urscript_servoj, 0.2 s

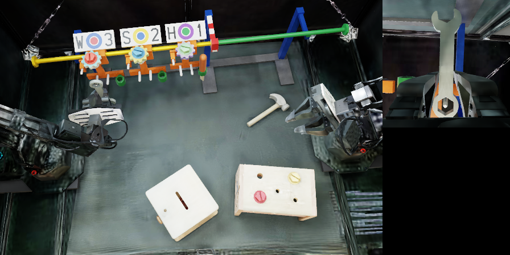R joints 4 -62 52 2 48 -62, -20 -241 260, -8 77 -63, -43 -59 -68, 37. L joints -10 -11 62 66 77 36, 173 286 140, 91 2 -41, -4 100 -4, 20. Camera -309 23 1003, 37 -1 -93, -6 -100 -2
servoj([0.0710, -1.0873, 0.9004, 0.0329, 0.8444, -1.0809]) # right
rq_move(106) # right
servoj([-0.1667, -0.1913, 1.0870, 1.1585, 1.3517, 0.6324]) # left
rq_move(173) # left

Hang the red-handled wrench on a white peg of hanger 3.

rq_move(105) # right
servoj([-0.1035, -0.1686, 1.1057, 1.2092, 1.3169, 0.6378]) # left
rq_move(255) # left
